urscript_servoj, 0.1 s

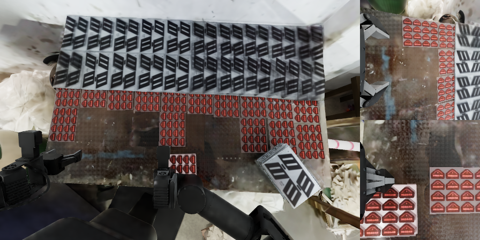R joints -23 -37 79 -124 -109 32 -83, 160 -32 23, 11 8 -99, 39 -92 -3, 0. L joints 70 3 42 -160 65 69 28, 91 344 108, 35 13 -93, 35 -94 0, 94. Camera 275 -50 751, 15 7 -99, 39 -92 0
servoj([-0.4030, -0.6544, 1.3769, -2.1600, -1.8991, 0.5589, -1.4536]) # right
rq_move(255) # right
servoj([1.2246, 0.0570, 0.7278, -2.7877, 1.1417, 1.2038, 0.4909]) # left
rq_move(31) # left

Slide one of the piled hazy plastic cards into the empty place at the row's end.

servoj([-0.4103, -0.6906, 1.3674, -2.1720, -1.9025, 0.5706, -1.4291]) # right
